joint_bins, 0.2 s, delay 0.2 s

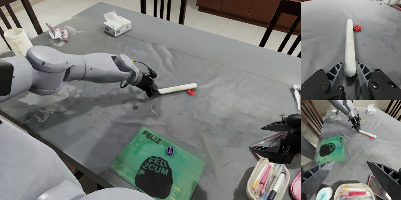R joints 143 14 -148 -70 39 -1 81, 417 -359 229, 17 68 -71, 97 -25 0, 82. L joints 25 -79 17 -25 -76 9 -28, 623 56 10, 46 -51 -73, -74 -67 0, 26. Camera 26 -221 714, 58 31 -76, 48 -88 0

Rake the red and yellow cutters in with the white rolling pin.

128 128 128 128 128 128 128 255 126 128 134 125 136 120 114 0
